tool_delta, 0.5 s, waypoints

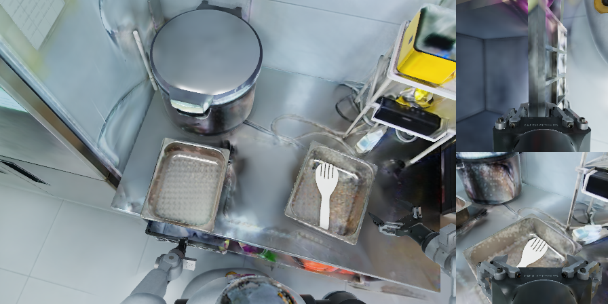R 491 1004 245, -35 62 71, 91 3 41, 102. L -181 1583 213, 10 89 45, -19 46 -87, 30. Camera 1821, 1 92 39, 100 -1 0

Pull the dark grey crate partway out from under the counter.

L498549473500500500470
